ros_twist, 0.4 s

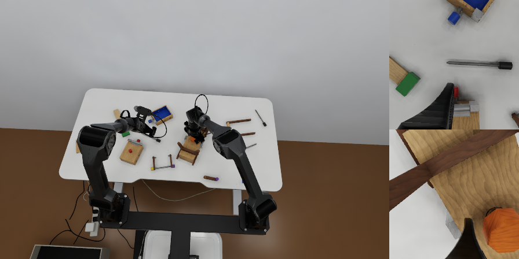R 387 -26 86, 0 0 -100, -74 -68 0, 59. L 394 231 147, 31 -12 -94, -34 -94 0, 99. Camera -146 -27 1200, 47 0 -89, 5 -100 2

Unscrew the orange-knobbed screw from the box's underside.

right_twist: {linear: {x: -0.002, y: 0.001, z: 0.000}, angular: {x: 0.00, y: 0.00, z: 0.00}}
right_gripper: {position: 0.019}
left_twist: {linear: {x: 0.000, y: 0.000, z: 0.000}, angular: {x: 0.00, y: 0.00, z: 0.00}}
left_gripper: {position: 0.100}
